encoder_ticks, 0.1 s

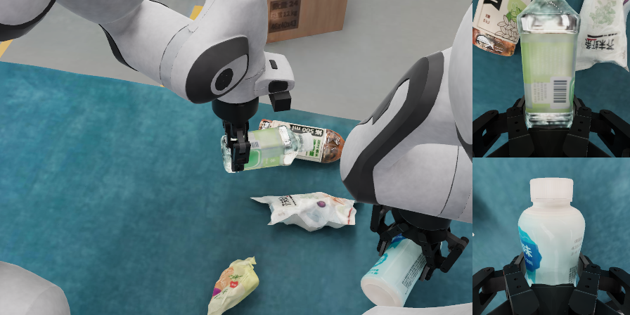R joints -9 -11 11 -169 8 150 -20, 291 -245 92, -14 2 -99, -50 -87 5, 59. L joints -6 11 -18 -138 8 148 -5, 453 47 105, 0 1 -100, -94 -35 0, 50. Camera -179 -65 829, 65 11 -76, 17 -99 0
1944,1921,2174,122,2133,3758,1817,59,1982,2178,1845,477,2134,3738,1988,50

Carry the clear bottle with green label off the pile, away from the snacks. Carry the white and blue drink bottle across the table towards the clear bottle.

2011,1882,2224,164,2183,3681,1897,19,2026,2120,1851,434,2091,3726,2073,10
